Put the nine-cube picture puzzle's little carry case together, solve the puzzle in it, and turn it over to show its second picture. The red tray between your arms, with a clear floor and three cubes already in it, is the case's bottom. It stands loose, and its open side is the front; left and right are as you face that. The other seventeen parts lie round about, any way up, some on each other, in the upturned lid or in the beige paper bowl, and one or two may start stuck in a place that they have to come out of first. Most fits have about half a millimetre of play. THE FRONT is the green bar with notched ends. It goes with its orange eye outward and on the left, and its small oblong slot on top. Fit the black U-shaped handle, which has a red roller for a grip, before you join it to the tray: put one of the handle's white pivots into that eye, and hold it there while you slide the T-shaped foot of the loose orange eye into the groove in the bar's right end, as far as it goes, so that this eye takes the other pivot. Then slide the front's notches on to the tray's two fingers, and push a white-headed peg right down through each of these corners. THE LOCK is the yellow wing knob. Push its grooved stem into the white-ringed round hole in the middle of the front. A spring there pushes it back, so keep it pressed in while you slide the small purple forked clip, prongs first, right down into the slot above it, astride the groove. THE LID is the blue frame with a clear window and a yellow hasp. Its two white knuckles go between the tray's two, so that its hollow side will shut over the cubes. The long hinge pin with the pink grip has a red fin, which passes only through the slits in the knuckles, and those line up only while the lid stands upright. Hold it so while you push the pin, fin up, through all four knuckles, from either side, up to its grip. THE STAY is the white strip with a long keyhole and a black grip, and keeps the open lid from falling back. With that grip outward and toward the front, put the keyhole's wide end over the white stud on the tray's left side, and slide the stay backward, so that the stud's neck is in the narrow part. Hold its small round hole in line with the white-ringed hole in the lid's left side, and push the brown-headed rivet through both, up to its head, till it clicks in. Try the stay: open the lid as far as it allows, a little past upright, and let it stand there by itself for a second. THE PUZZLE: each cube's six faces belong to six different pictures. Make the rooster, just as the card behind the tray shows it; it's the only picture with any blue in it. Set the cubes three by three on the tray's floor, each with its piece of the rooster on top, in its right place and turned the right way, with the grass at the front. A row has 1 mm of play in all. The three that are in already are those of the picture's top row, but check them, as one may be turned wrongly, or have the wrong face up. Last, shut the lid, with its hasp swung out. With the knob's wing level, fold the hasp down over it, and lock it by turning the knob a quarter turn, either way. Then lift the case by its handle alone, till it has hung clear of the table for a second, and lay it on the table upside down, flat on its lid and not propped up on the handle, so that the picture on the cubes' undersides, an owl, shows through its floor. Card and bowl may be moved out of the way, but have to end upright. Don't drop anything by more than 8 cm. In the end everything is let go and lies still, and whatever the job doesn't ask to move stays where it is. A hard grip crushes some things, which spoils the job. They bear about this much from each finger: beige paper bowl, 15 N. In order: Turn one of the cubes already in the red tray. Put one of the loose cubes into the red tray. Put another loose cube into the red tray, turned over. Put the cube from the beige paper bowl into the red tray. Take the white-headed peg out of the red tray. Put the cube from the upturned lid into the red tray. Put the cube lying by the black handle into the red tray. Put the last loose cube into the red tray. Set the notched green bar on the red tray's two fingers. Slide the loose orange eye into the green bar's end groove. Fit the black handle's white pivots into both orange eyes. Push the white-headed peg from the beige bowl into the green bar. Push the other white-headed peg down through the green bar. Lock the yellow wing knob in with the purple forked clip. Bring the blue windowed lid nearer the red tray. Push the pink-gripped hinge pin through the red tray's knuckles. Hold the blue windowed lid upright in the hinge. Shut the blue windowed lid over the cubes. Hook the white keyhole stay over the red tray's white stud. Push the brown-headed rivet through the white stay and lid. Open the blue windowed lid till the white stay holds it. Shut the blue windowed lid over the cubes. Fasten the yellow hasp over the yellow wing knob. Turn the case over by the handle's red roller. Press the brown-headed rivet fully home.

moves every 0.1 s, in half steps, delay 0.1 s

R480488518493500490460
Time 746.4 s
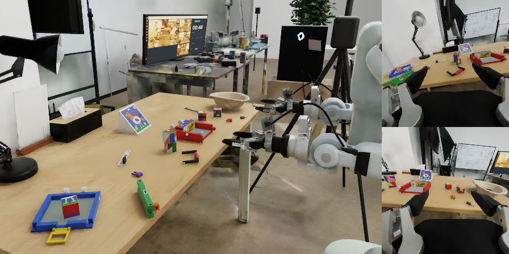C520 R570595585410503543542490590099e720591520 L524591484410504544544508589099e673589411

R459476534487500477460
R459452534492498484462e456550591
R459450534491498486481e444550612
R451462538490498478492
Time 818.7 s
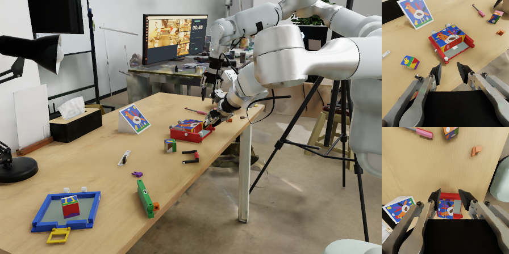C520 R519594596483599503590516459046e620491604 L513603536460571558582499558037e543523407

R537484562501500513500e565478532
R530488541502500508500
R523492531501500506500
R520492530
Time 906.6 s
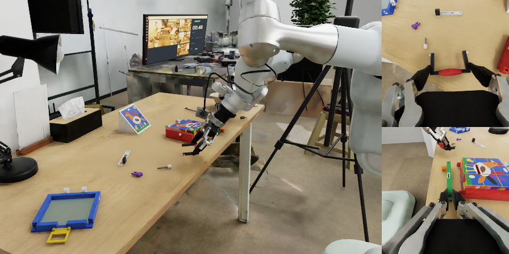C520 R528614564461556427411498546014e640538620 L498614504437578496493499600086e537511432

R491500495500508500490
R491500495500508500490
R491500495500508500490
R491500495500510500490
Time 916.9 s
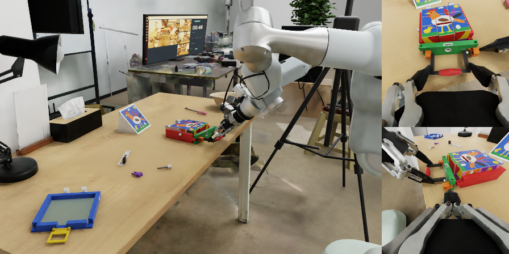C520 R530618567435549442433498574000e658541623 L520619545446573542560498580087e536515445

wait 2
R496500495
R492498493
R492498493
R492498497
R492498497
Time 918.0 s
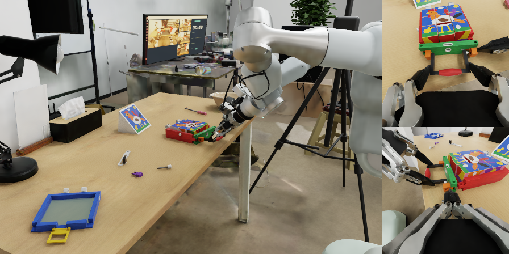C520 R528619564435549442433498574000e656542623 L520619545446573542560498580087e536515445

R494496496
R494496496
R494496496
R494494496
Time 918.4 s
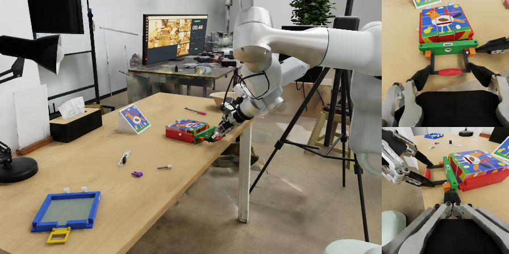C520 R528619563435549442433498574000e656542623 L520619545446573542560498580087e536515445

R494494496
R493494494
R493494494
R493494494
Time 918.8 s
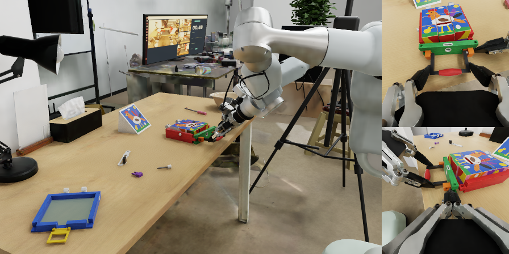C520 R527619563435550442433498574000e655542623 L520619545446573542560498580087e536515445

R493494494
R496494495
R497494499
R497494499
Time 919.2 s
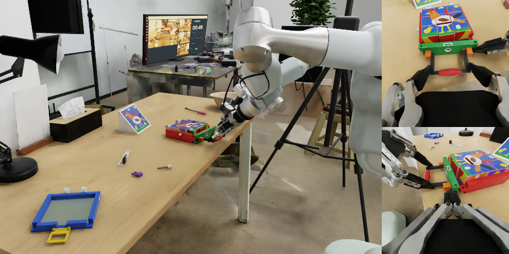C520 R526619562435550442433498574000e655543623 L520619545446573542560498580087e536515445

R497494499
R497494499
R497494499
R497494499
R499494498
R499496498
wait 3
R497498499 L501500502500498500490
R496500500501498502500 L499500503
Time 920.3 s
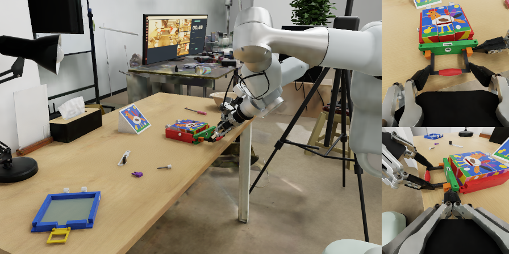C520 R526618562435549442433498574000e654543623 L519619545446573542559498580087e536515445

R496500500501496502500 L499500503499496498490
R496502500500494500500 L500500504499494498490
R495502503 L500500504
R495502503500494500500 L500500504500494500490
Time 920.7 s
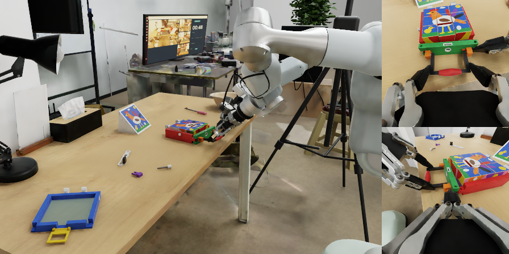C520 R526618562436549440431498572000e653543623 L519619546445574540557498582087e536516446

R495502503500494500500 L500500504500494500490
R493504503500494500500 L501500506502494499490
R495504503 L500500504502494499490
R495504504502496499500 L501500506500494500490
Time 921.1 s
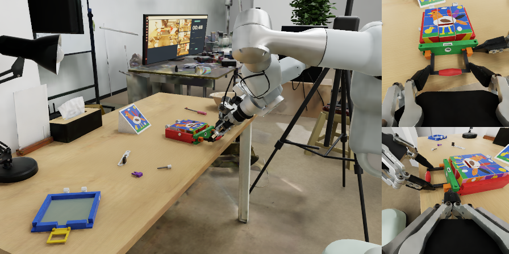C520 R525618563439548438428498570000e651543622 L519619546444573538554498584087e536516448

R495504504 L499500507
R494504505500496500500 L497500508
R495504503 L498500505
R493504503 L498500505
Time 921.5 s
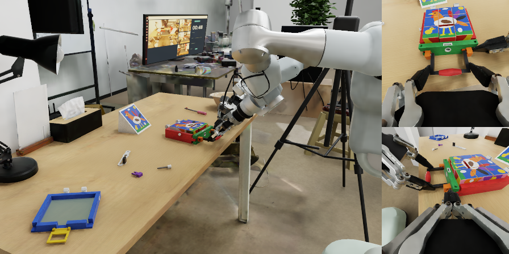C520 R524618564440548436426498568000e649543622 L518619547443573537553499585087e536517449

R495504503 L498500505
R495504504 L496500506
R495504504 L497500508500498500490
R495504503 L497498508
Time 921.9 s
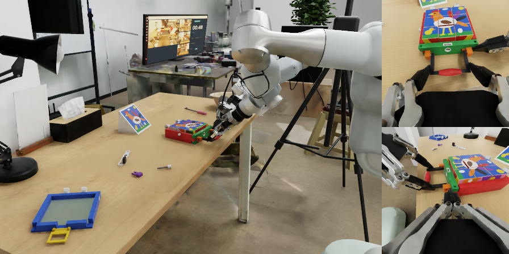C520 R523618564440548436426498568000e648543622 L517619547443573537553499585087e536517449

R496504502 L498498505
Le498508496
Le498508496
hold
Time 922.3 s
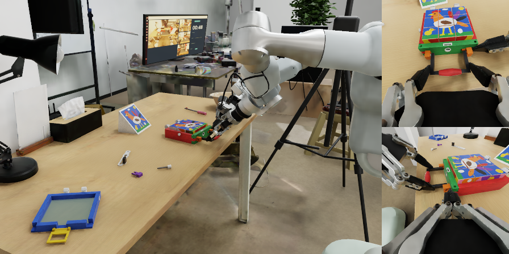C520 R522618565440549436426498568000e648543621 L517619547442573536552499585087e536517450

hold
hold
R510500513502510499500
R521498526502522499500
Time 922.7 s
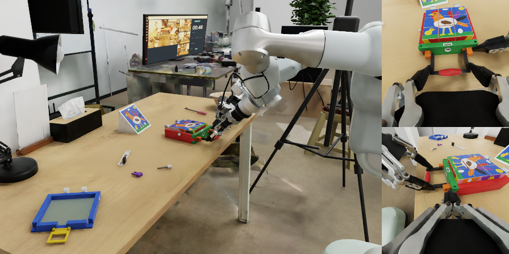C520 R522618565438549438428497570000e650542622 L517619548442573536552499586087e536518450

R531480543504518494524
R534464550509508487524
R519438570518508481519
R515428581522510477506
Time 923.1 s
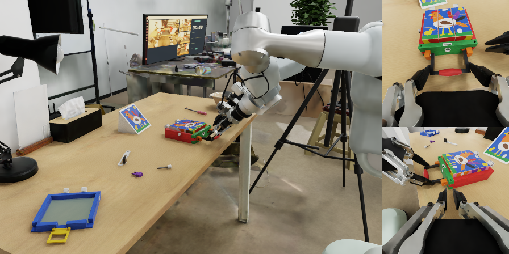C520 R528613575438559448435499576022e657537624 L517619548442573536552498585087e536518450

R510436579519510480500
R510454575517510484500e511474504
R513470576517510484500e505478502
R506480550509506491500
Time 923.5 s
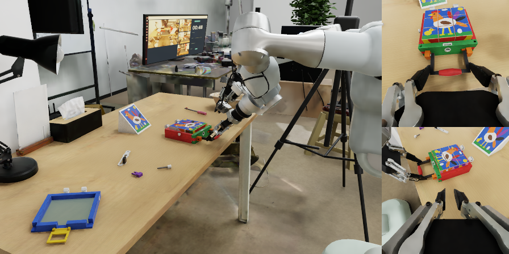C520 R530603587444572459439498579023e659530625 L517619548442573536552498585087e536518450

R506482552509506491500
R518492567513508485500
R513482580515508484500
R508490551509506491500
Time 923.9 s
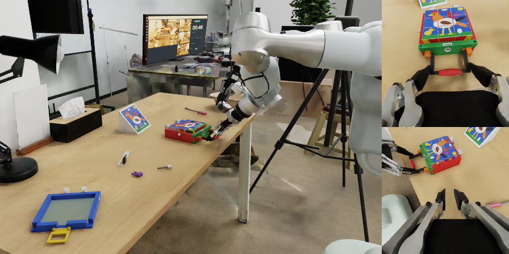C520 R532600598449580467442497581023e658526625 L517619548442573536552499585087e536518450

R507492554509508491500
R518496567511508486500e488460497
R513488582515510484500e482450495
R510494555511506491500
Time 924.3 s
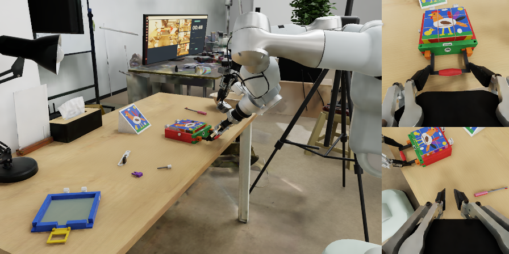C520 R534597611456587476446495584023e655520625 L517619548442573536552499585087e536518450

R510498555509506491500
R518504569513508485500
R516498583515510484500
R510496555509506491500
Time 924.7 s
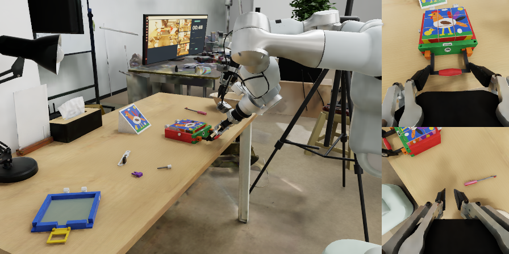C520 R536596622462591485448493585023e651514624 L517619548442573536552499585087e536518450

R512502559511508491500
R517508569513508485500e472460487
R518506582517510484500
R513502558511508491500
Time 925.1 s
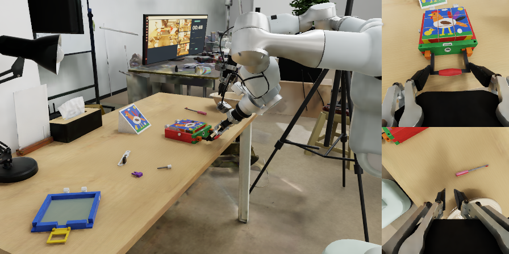C520 R538597634470595494452490587023e646507621 L517619548442573536552499585087e536518450

R516508554511508491500
R518514569515510484500
R520516581517510484500
R514508555511508491500
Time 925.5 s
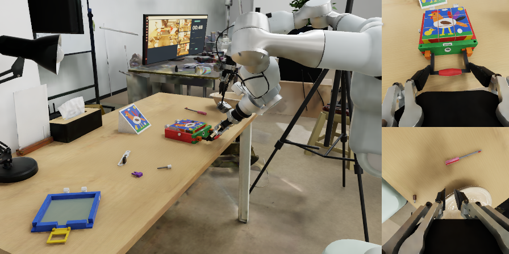C520 R540599645478597504455486588023e639503618 L517619548442573536552499585087e536518450

R515518552513508490500
R516528559516510486500
R516530563517510484500
R517520547510508489500
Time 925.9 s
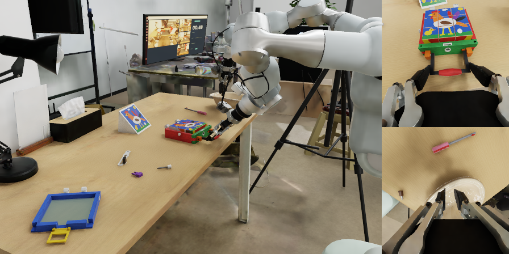C520 R541603655486598515458481589023e632502615 L517619548442573536552499585087e536518450

R514520535509506491500
R513522534509506491500
R513524529509506491500
R513518527508506494500
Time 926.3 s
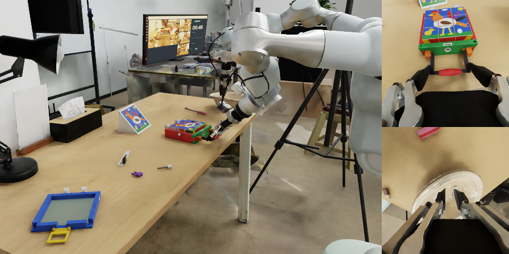C520 R542606660492598520460478589023e625502612 L517619548442573536552499585087e536518450

R513514527506504495500
R510512522506504495500
R511512519505504496500e477498484
R510512517505502496500
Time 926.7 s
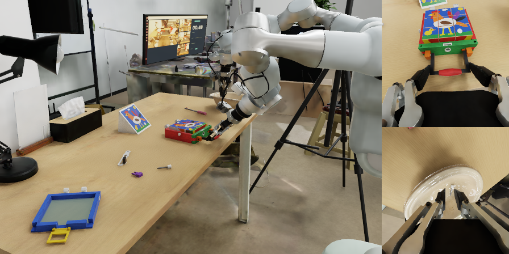C520 R543609662495597523461477589023e621503609 L517619548442573536552499585087e536518450

R512508525506504495500
R508508518505504496500
R509506511e486498489
R509502509e492494493
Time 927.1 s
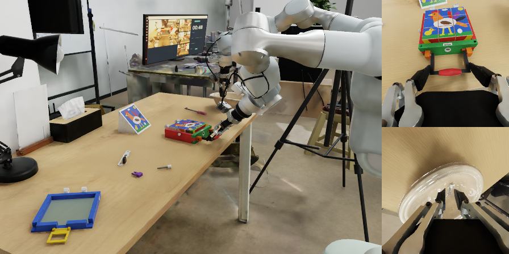C520 R543611664497597525462476589023e618503607 L517619548442573536552499585087e536518450

R508498512
R506500508
R506500508
R504500505
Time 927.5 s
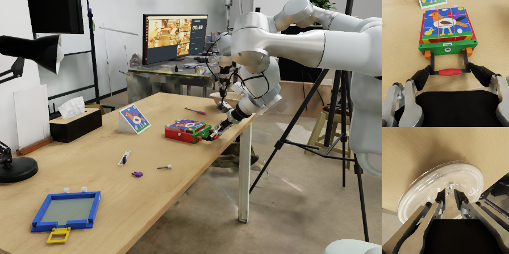C520 R544610665497596526461475589023e617502607 L517619548442573536552499585087e536518450

R504502505
R505502502
R503502503
hold
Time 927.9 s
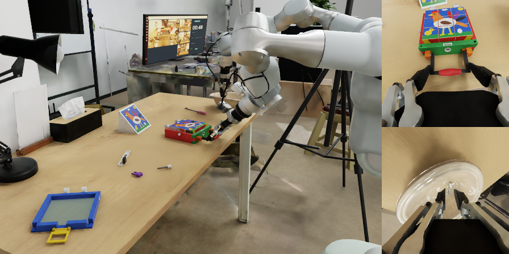C520 R544610665498596526462475589023e617503607 L517619548442573536552499585087e536518450

hold
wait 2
R496518506499510498500
R492530512498518496500
R491534513497518495500
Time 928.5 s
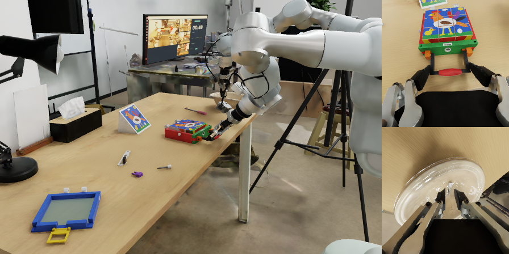C520 R544614666501597525467477592023e615506605 L517619548442573536552499585087e536518450

R493516514501510497500
R497510517504506498500
R496512511501506497500
R496516506499506498500
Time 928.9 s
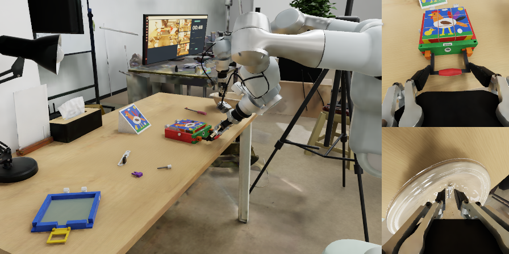C520 R543617668504597524473478594023e608513602 L517619548442573536552499585087e536518450

R497514508502506499500
R499506507
R500508504
R500510504
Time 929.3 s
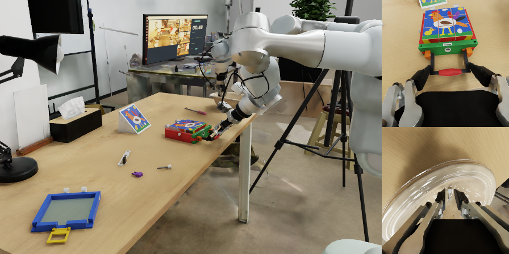C520 R543619669505597524475478594023e606518600 L517619548442573536552499585087e536518450

R499514503
R498508501
R497504497
R498504496
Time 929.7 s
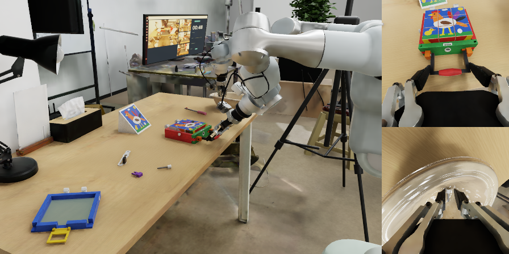C520 R543621670505597525475477594023e605520600 L517619548442573536552499585087e536518450

R498504496
R498504496
R497504495
R497502495
R498502496
R498502496
R498502496
R498502496
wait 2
R501504497498500501491
R502504495498500501491
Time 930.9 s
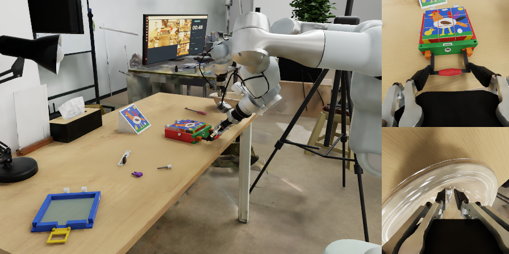C520 R543621670505597525475477594022e605520600 L517619548442573536552499585087e536518450

R504506498500500500494
R503504503
R503504503500502500485
R503504503500500500485
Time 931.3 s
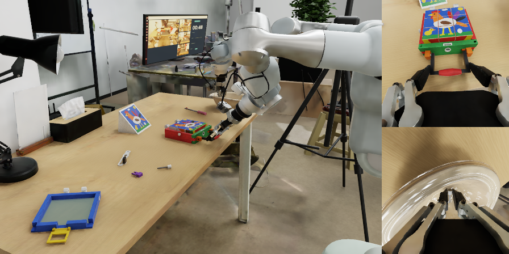C520 R542621669505597524475478594011e605520600 L517619548442573536552499585087e536518450

R504502505499500498490
R504502505499500498490
R504502505502500499490
R504484500
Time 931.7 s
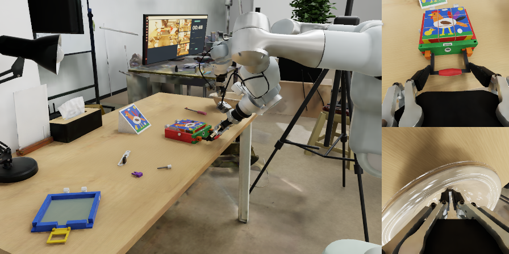C520 R542621669505597524475478594011e605519600 L517619548442573536552499585087e536518450

R504466494
R504438494
R506418499
R508402498
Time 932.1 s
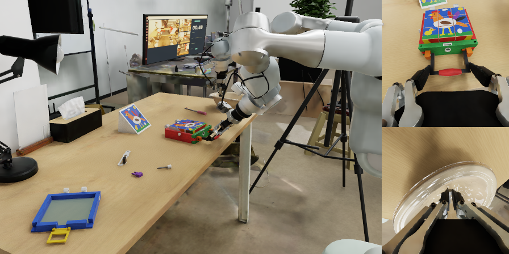C520 R543613666505597523475479594011e606510599 L517619548442573536552499585087e536518450

R510398493
R506432499
R503470507
R505494506
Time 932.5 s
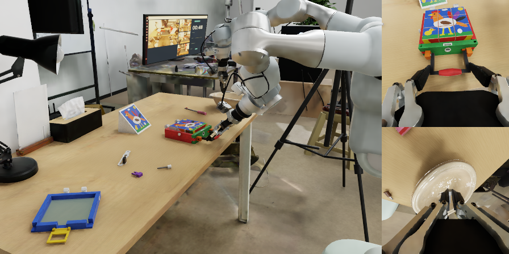C520 R544602664505597524474478594011e607499596 L517619548442573536552499585087e536518450

R502492508
R500490509
R499488512
R500490509
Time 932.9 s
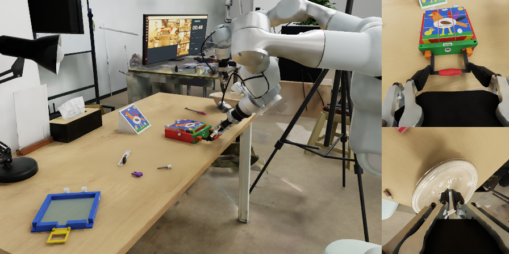C520 R544601664505597524475478594011e607499596 L517619548442573536552499585087e536518450

R500494504
hold
hold
hold
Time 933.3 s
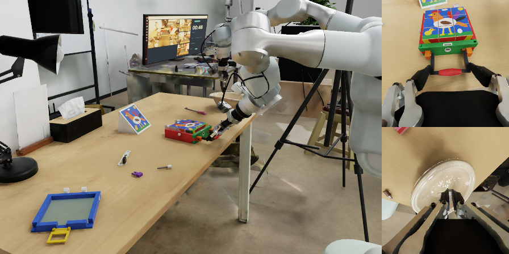C520 R544601664505597524475478594011e609496597 L517619548442573536552499585087e536518450

R494494472494498511490
R485488443489496523490
R487488438485494520490
R486492432485492520490e536444497
R484494426487494524490e540442495
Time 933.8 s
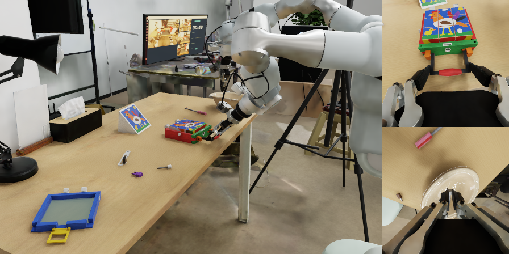C520 R540599654489598516475482595011e617487599 L517619548442573536552499585087e536518450

R495490445490496518490
R491496438487494519490
R483496431487492524490e545466506
R488496435488494521490e530470499
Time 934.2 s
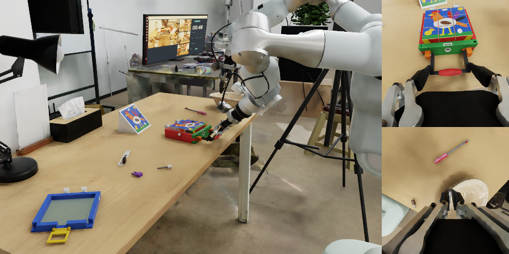C520 R537597642473596508473485595011e625479600 L517619548442573536552499585087e536518450

R492496440489494518490
R490498434487494524490
R488498440488496521490
R490498434487494519490
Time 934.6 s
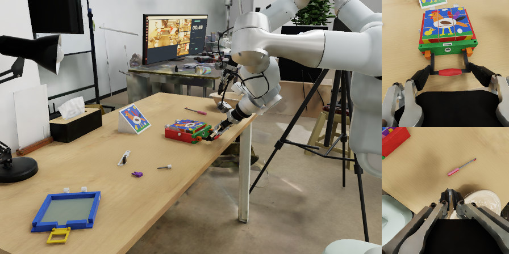C520 R535597631459591500472488595011e633476603 L517619548442573536552499585087e536518450

R482496427487492524490
R487498438489494520490
R489498437488494521490e542518529
R483496429485494525490e547528536
